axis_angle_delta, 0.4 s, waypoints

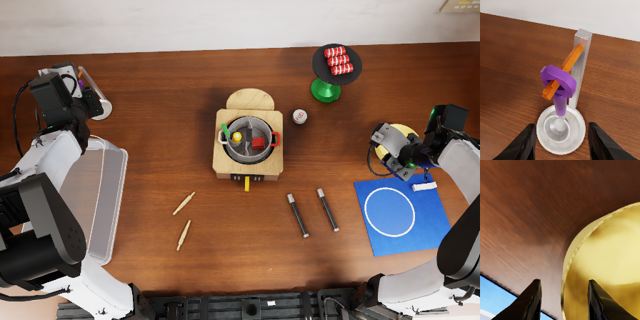R 345 -379 50, 32 5 -95, 70 -68 20, 33. L 520 411 135, 78 25 -57, 29 -96 -1, 36. Camera 67 26 796, 36 -1 -93, -4 -100 0

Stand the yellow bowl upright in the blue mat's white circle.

right position: 0.0 0.0 0.0; rotation: -0.86 0.45 -0.23 0.1; gripper: 3.4
left position: -1.0 -0.2 0.5; rotation: -0.23 0.88 0.42 0.2; gripper: 3.6
